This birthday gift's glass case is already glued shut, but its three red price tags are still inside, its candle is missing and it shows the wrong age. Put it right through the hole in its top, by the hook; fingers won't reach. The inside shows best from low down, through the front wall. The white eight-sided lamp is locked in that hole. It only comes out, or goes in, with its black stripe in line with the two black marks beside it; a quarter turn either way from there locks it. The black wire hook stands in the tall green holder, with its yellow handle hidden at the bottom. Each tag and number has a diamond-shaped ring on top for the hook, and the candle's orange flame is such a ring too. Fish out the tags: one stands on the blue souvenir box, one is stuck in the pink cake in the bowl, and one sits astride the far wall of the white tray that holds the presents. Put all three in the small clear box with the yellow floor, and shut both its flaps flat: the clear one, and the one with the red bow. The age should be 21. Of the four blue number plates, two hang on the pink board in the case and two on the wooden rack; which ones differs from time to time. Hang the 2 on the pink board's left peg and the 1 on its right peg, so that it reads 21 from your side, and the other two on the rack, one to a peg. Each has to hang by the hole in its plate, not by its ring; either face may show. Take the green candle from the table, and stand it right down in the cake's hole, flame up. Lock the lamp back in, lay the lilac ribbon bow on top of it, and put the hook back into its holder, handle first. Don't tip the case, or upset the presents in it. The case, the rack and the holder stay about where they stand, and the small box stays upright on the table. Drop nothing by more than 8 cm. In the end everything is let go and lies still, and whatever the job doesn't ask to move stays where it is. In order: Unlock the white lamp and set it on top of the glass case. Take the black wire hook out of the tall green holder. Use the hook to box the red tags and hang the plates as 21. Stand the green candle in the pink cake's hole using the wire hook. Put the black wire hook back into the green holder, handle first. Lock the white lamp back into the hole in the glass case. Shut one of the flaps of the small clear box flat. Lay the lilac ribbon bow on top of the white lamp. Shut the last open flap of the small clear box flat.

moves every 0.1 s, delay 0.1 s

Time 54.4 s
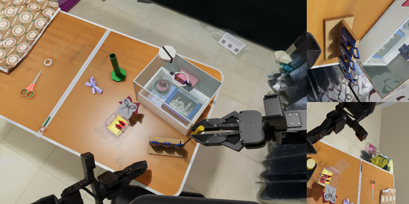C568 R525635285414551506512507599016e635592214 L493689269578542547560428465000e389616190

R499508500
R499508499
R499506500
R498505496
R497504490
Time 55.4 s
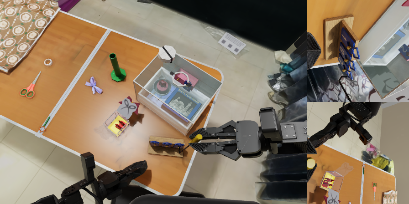C568 R525639280414551507512507599016e636590210 L493689269578542547560428465000e389616190

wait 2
R499490498
R498480496
R498467503501505498490
R496459509502511496490
R494461515504514495490
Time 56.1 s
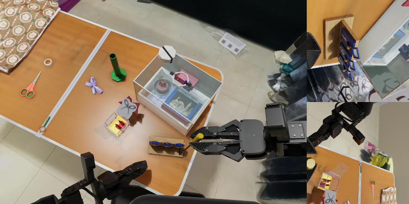C568 R524631280415552511518510598016e636588211 L493689269578542547560428465000e389616190

R494468518504516494490
R492470519503517495490
R491469520503517495490
R491469523503516495490
R491468526503515496490
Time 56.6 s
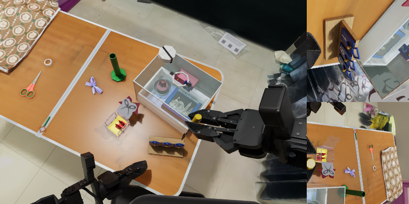C568 R521617289429560538551505586016e633589224 L493689269578542547560428465000e389616190

R494478538502510497490
R498487550502505498490e480506544
R501494556e480510537
R501497557
R503499557
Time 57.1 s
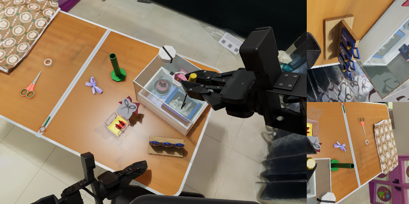C568 R519610313438561549562500578016e623592247 L493689269578542547560428465000e389616190

R503499557
R502501551
R501502545
R501519526
R500535510
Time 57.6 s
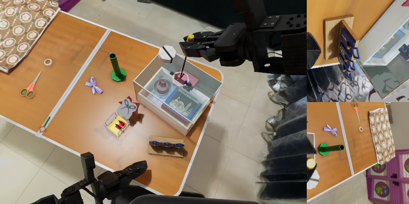C568 R520611339438561550562500578016e615595257 L493689269578542547560428465000e389616190

R503545499
R506542496
R506531499496500497490
R503523502494500494490
R494513508495500491490
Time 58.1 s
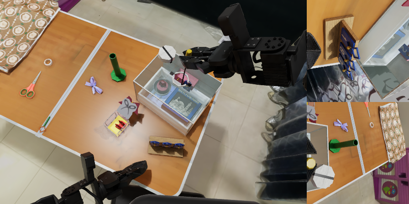C568 R523630340440564547562501578016e615601255 L493689269578542547560428465000e389616190

R488511510495500487490
R489503505497499492490
R495497502
R502498502
hold
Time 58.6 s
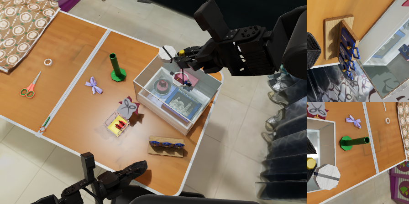C568 R519634342448574544562497578016e607598264 L493689269578542547560428465000e389616190

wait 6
R498500500501500499490
R497501499502500497490
R492502496505500493490
R489502495507500491490e494492507
R483501492507499490490e490488510
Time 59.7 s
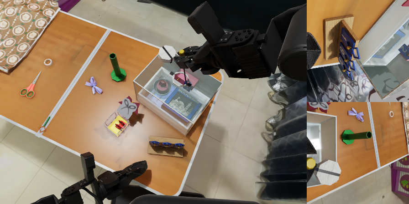C568 R519634343455575548563488577016e605597265 L493689269578542547560428465000e389616190

R485500494508499487490
R482498493506499488490
R482496494504500490490
R489494497501500496490e492480508
R495493498499500501490e504479500
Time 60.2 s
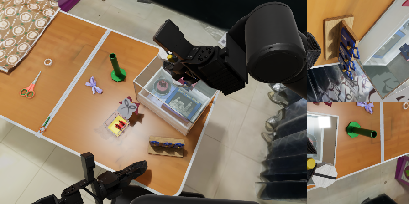C568 R511634339469577556559469575016e597592271 L493689269578542547560428465000e389616190

R509490504496501506490
R513490506492500512490
R517490513490501513490
R514494513488501512490
R510496511491501508490e504488497
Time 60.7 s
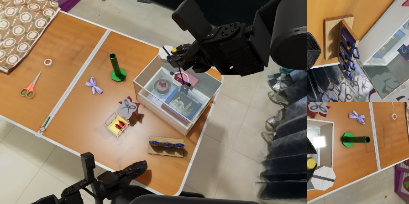C568 R515630342456578545561490578016e602587269 L493689269578542547560428465000e389616190

R508496510494501505490e503486499
R505498506497500502490
R503499503
hold
hold
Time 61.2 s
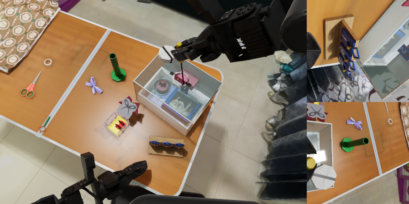C568 R517629345451578538562500578016e603584268 L493689269578542547560428465000e389616190

hold
hold
hold
hold
hold
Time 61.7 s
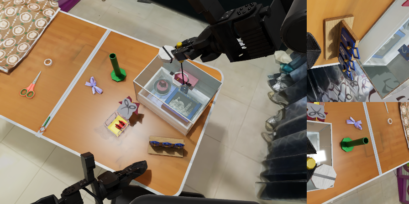C568 R517629345451578539562500578016e603584268 L493689269578542547560428465000e389616190

hold
hold
hold
hold
hold
hold
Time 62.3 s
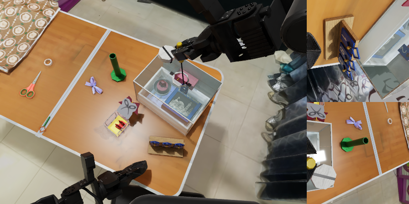C568 R517629345451578539562500578016e604584268 L493689269578542547560428465000e389616190

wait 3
R501500499501500501490
R502499498502500503490
R504499496505500506490
R505498495507500509490
R507500493508500510490
R508501492509500511490
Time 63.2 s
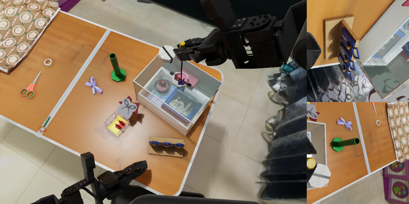C568 R519627344443569546562499578016e612589261 L493689269578542547560428465000e389616190

R510503489509500512490
R511506487510500512490
R512508486509500510490
R511510485507499508490
R508507489505500506490
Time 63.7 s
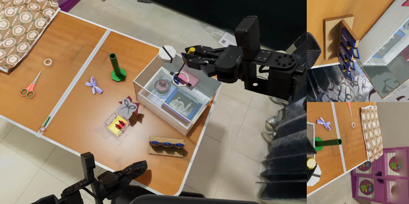C568 R524626340431546556562497578016e625598243 L493689269578542547560428465000e389616190

R505507492503500504490
R502504495
R501504497
R499502499
R499502499
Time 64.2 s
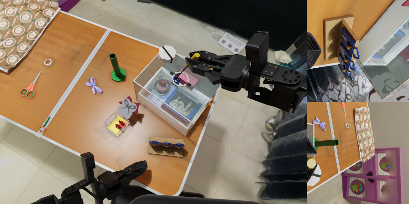C568 R526627338429540558562497578016e628600236 L493689269578542547560428465000e389616190

R499502499
R499502499
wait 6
R499499500500500499490
R499499499
R498499497504500497490
R498500495507500495490
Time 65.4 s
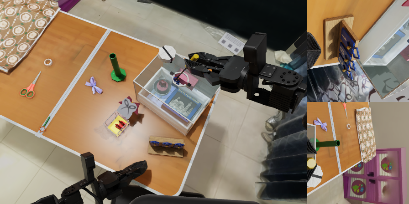C568 R526628337429540558562495578016e628600236 L493689269578542547560428465000e389616190

R496504489509500494490
R496506486511500494490
R494509484511499494490
R494511485511499493490
R494510491506500494490
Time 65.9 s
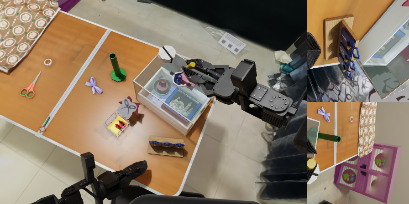C568 R523629332433535566560473575016e629601232 L493689269578542547560428465000e389616190

R496509497501500496490
R498505506497500499490
R500503512493501500490
R503501514494502500490
R502498511497502501490
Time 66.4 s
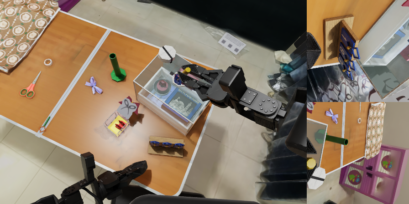C568 R522634332435540564559473576016e628603235 L493689269578542547560428465000e389616190

R503498513492502504490
R505496517488502506490
R507491520488502506490e492502515
R506492517487501507490e492503515
R503494511493501505490
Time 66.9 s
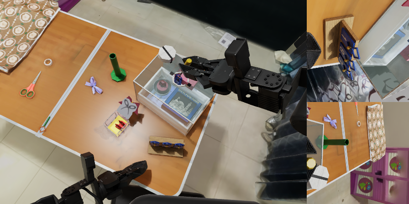C568 R522634338432547556561494579016e625603240 L493689269578542547560428465000e389616190

R504497506
R502498502
R502498502
R502498502
R502498502
R501499501
hold
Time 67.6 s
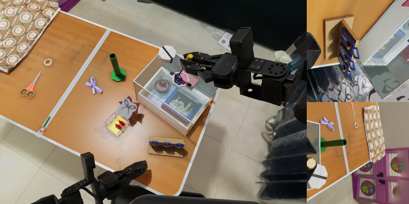C568 R523633340431547555562498578016e623603243 L493689269578542547560428465000e389616190

hold
R497495500496500496490
R493491500492500492490
R490472502494500493490
R492463502495500494490
R496453504498500497490
R498447504
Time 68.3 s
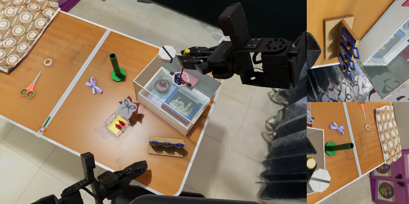C568 R520624339438561548562502578016e618596253 L493689269578542547560428465000e389616190

R498459493502496501490
R495471482501491502490e502495498
R493488467500486503490e508505490
R488496459500483505490
R490504455499482504490
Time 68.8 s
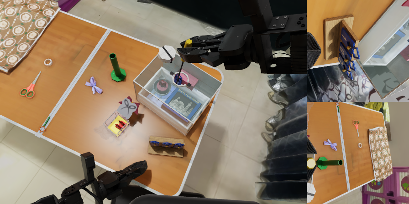C568 R517608329428558537548503588016e619590254 L493689269578542547560428465000e389616190

R490503456500482504490
R489503456500482505490
R489504456499482505490
R487516456499487503490e505517485
R484527456499492501490e505521484
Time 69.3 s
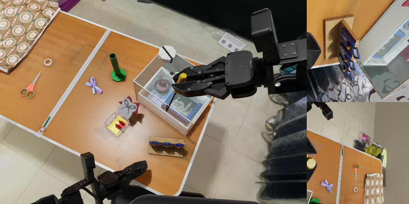C568 R511609306415552511517506598016e625594244 L493689269578542547560428465000e389616190

R482535453499496501490
R482537455
R485538459
R487537465
R493535481
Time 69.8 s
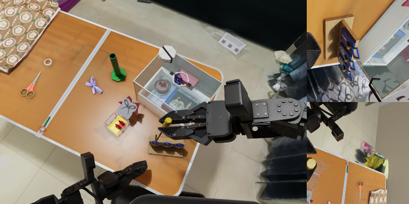C568 R504625285414551508513506599016e628602235 L493689269578542547560428465000e389616190

R496533492e497519491
R499528498e497517493
R499523499
R500513499
R499506498
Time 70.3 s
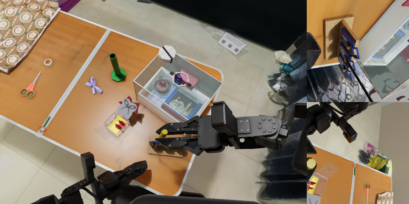C568 R503639283414551507512506599016e627608231 L493689269578542547560428465000e389616190

R499501499
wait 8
R500500502
R501500504
R502500508
R502499511
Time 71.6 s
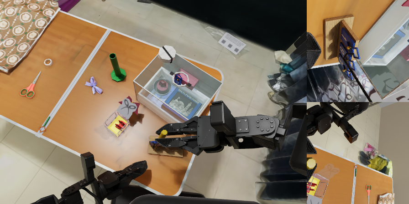C568 R503640284414551506512508599016e627609231 L493689269578542547560428465000e389616190

R502495511
R502493509
R501490506
R500488504
R500490500
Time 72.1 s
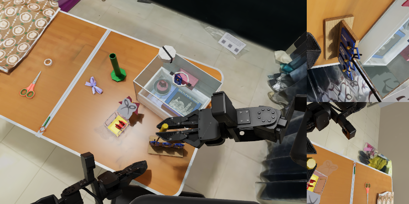C568 R503637287414551506512508599016e626609233 L493689269578542547560428465000e389616190

R500492497
R499495491
R499497488
R499499489
R499500491
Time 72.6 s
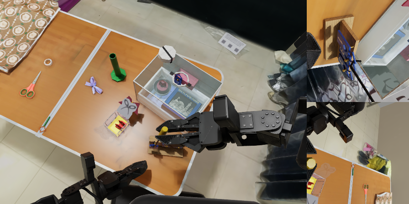C568 R503635284414551506512508599016e627607233 L493689269578542547560428465000e389616190

R500500495
hold
hold
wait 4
R500497500
R500495500
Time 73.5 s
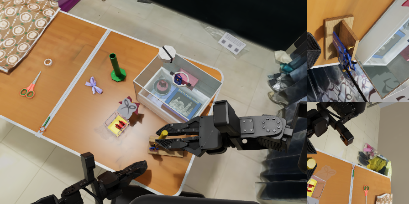C568 R503635282414551506512507599016e627607232 L493689269578542547560428465000e389616190

R500486501
R500478501500501499490
R500467506501504498490
R501459510502506498490
R503456518503510497490
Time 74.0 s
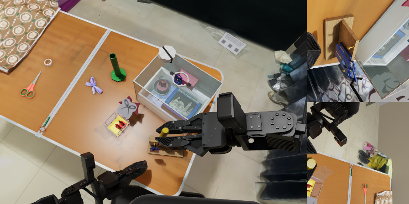C568 R503625282415553509516509598016e627603236 L493689269578542547560428465000e389616190

R504457524503514496490
R503459527503516496490e488478531
R504461530503517496490e487473529
R504464531502516496490
R505466532501516495490
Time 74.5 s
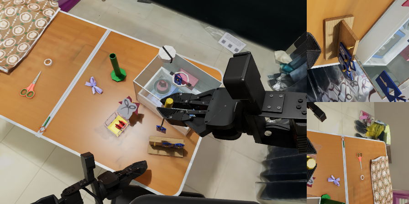C568 R505606295426558533544505590016e622592249 L493689269578542547560428465000e389616190

R508471536501513496490
R510475541502511497490
R516483545501508498490
R518488547500504498490
R521493549
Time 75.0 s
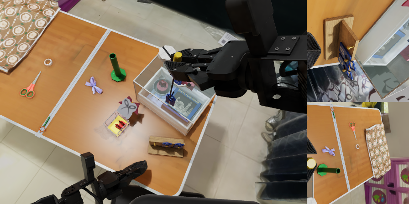C568 R510594315437561548561500579016e616580257 L493689269578542547560428465000e389616190

R520495548
R518501541
R514507534
R509518522
R505525513
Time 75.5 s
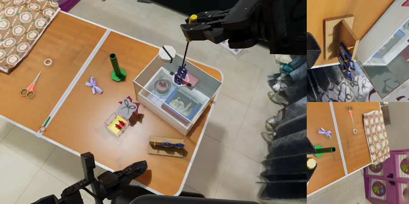C568 R519595337439561550562499578016e612582261 L493689269578542547560428465000e389616190

R502533504e508515492
R501537500e509516489
R501542498
R500542498
R501539497
